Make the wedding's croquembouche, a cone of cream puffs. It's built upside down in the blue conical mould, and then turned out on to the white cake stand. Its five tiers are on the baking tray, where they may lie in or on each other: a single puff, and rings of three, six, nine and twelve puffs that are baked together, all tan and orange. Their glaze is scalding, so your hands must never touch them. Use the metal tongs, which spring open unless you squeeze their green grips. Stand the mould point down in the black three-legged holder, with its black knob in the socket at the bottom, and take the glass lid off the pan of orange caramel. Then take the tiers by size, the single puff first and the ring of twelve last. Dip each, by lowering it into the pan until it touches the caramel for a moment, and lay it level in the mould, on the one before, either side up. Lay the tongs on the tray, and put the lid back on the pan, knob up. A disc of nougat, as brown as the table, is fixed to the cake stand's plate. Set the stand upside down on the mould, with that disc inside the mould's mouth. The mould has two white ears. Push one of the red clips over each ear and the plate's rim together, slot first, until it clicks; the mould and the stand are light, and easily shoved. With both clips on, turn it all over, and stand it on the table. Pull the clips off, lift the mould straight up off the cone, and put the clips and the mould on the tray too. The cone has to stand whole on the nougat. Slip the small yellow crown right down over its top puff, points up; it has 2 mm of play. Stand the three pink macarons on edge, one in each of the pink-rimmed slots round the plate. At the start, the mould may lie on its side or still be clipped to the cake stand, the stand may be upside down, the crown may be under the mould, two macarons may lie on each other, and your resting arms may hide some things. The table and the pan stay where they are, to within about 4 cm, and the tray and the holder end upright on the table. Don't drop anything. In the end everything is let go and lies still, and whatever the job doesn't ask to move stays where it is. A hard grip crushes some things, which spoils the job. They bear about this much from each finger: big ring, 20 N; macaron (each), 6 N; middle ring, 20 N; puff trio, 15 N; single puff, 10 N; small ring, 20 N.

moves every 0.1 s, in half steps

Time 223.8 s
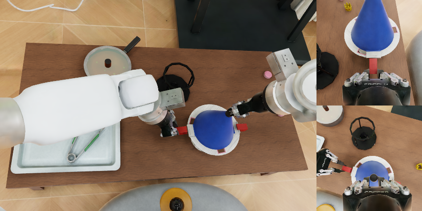C564 R582657324489597523592501539020e653521286 L554691320553585504509499400020e446586274

R504506498 L482498497
R504506498 L484498495
R504506498 L490498495
R504506498 L496498498e500488504
R504506498 Le502490504
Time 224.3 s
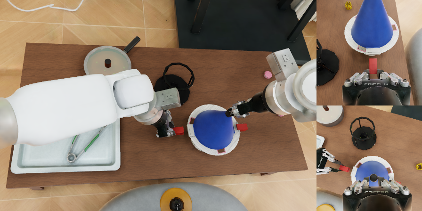C564 R582657324489597523592501539020e653521286 L552690319553585504509499400020e444584273

R504506498
R504506498
R504506498
R504506498
R504506498
R504506498 L470496504500504504490
R504506498 L441492508502508506490
R504506498 L426488519503508508490
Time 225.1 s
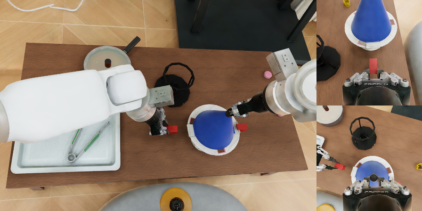C564 R582657324489597523592501539020e653521286 L544689320551586502505499400020e442581272

R504506498 L453492513502504504490
R504506498 L455492513502504504490
R504506498 L439494510500506506490
R504506498 L424492521501506508490
R504506498 L424498521501508508490
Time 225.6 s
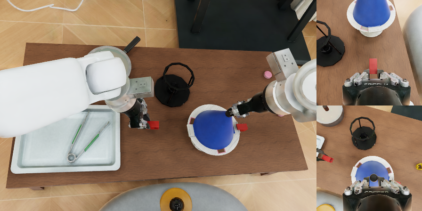C564 R582657324489597523592501539020e653521286 L530687322546589500499500400020e438575269

R504506498 L427502517501508508490
R504506498 L427506517501506508490
R504506498 L429512517501506508490
R504506498 L429518517501508508490
R504506498 L429520515499508508490
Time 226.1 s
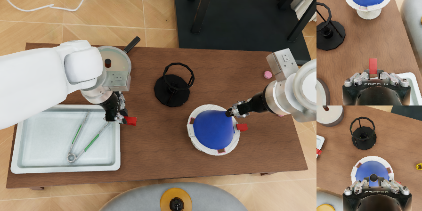C564 R582657324489597523592501539020e653521286 L512690326540592497490501400020e436572268

R504506498 L429524515499506508490e495512492
R504506498 L429528517502506506490e495516492
R504506498 L439530512502506504490
R504506498 L457522507
R504506498 L466518504498502504490
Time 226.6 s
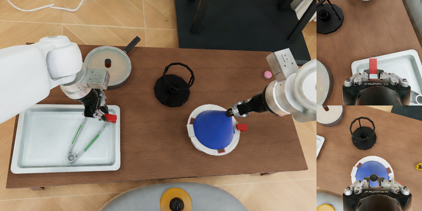C564 R582657324489597523592501539020e653521286 L498696329536593496485501401020e436574267

R504506498 L468518504498504504490
R504506498 L468518506500504504490
R504506498 L474516502500502504490
R504506498 L478514500500502504490
R504506498 L484510501
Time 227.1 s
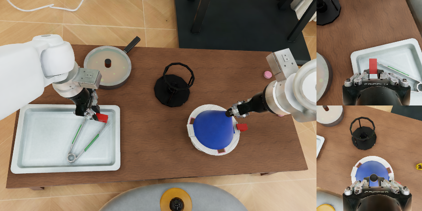C564 R582657324489597523592501539020e653521286 L491699330533594495482501402020e436575267

R504506498 L486510499
R504506498 L486510499500502502490
R504506498 L486510499
R504506498 L488508501
R504506498 L492508499
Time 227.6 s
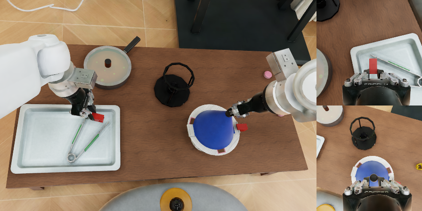C564 R582657324489597523592501539020e653521286 L488700331532595495481501402020e437575268

R504506498 L496506498
R504506498 L500504496
R504506498
R504506498
R504506498
R504506498
R504506498
R504506498
R504506498 L500510500500502500490
R504506498 L500518500500502498490
R504506498 L500522500
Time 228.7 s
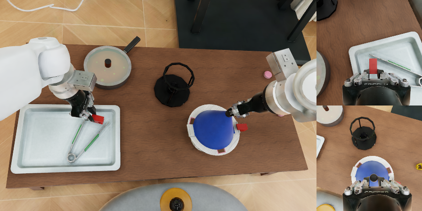C564 R582657324489597523592501539020e653521286 L488703330532594494480501402020e437576268

R504506498 L498514502
R504506498 L500510502498500498490
R504506498 L500510502
R504506498 L498514500500498498490
R504506498 L500514502
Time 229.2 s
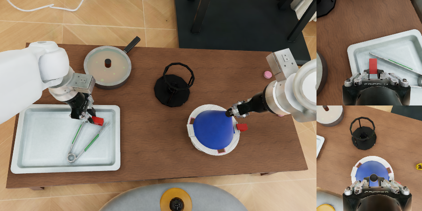C564 R582657324489597523592501539020e653521286 L488707330534594493480500402020e438579269

R504506498 L500512502500500498490
R504506498 L500504504
R504506498
R504506498 L500500500500500500515
R504506498 L500500500500500500515
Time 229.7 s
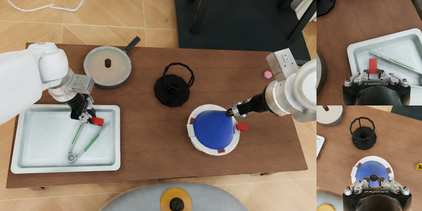C564 R582657324489597523592501539020e653521286 L488707330534594493480500402026e439579269

R504506498 L500500500500500500512
R504506498
R504506498
R504506498
R504506498
R504506498
R504506498
R504506498
R504506498
R504506498
R504506498
R504506498
R504506498
R504506498500500498514 L494470502
R504506498 L490442503
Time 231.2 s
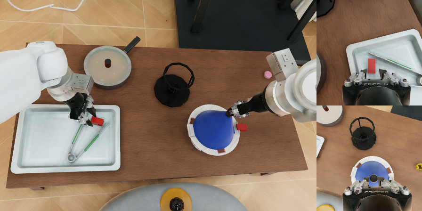C564 R583657324489597523592501539025e653522286 L487704330534594493479500402034e438578269

R502506496 L491444509
R500504496498500500515 L522452506500500496500
R500502498500500500512e516516501 L546452497
R500500500500500500508e518520501 L548454499
R498488496500500500513 L554458498500502496513
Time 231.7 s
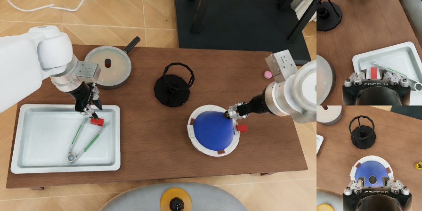C564 R583658323490597523592500539045e655523286 L494692330535593493480500402035e436573267

R502476494500500500511 L559462494500502494513e500500498
R502468494500500500507 L567462495500502494509e502502502
R502476498e527506486 L548474496
R504470496502496502500e538510477 L549476494
R509462493500494504500 L556468496498502498500
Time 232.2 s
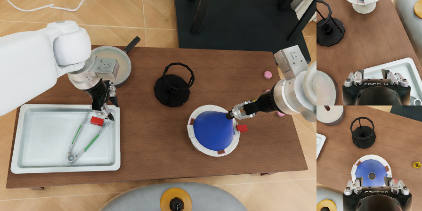C564 R584651321489597522592501540053e660522281 L507685329538592492480500402046e436572268

R512454495502494504500 L571460495498504494500
R510468501 L546472497
R518482501502492506490 L544472497
R528486504499484508490 L556466496500502498500
R536486507499486510493e552512450 L571460495500504494500e511506511
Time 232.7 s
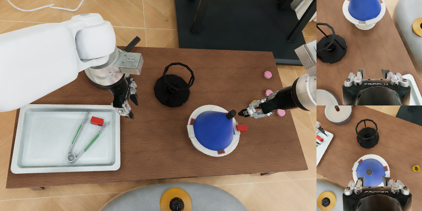C564 R588645320482596520586506550045e670523271 L521677328540591491478500402046e439570272

R525488510502492506500e525494466 L546472497e506510506
R529492510502490506500 L546476495
R533492510501482508500 L557472492498500498500
R539492513501484510500e539516455 L571462493500502496500
R525494512501492508500e510490471 L546472499
